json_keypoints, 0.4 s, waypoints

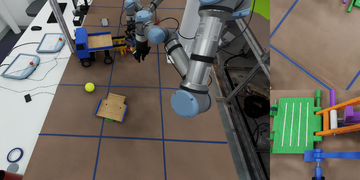R 449 -141 48, -7 25 -97, 97 24 0, 12. L 366 335 241, 0 0 -100, -81 -59 0, 32. Camera 379 1118 998, 2 -57 -82, -100 -3 0
{"right": {"points": [457.2, -171.1, 164.1, 433.6, -144.7, 48.3, 464.9, -137.0, 48.2]}, "left": {"points": [366.6, 335.2, 361.0, 345.1, 320.0, 241.0, 387.0, 350.6, 240.9]}}

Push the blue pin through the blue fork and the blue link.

{"right": {"points": [453.2, -161.5, 164.1, 435.6, -133.5, 48.3, 455.4, -128.8, 48.2]}, "left": {"points": [366.6, 335.3, 361.2, 344.9, 320.1, 241.3, 387.1, 350.9, 241.1]}}
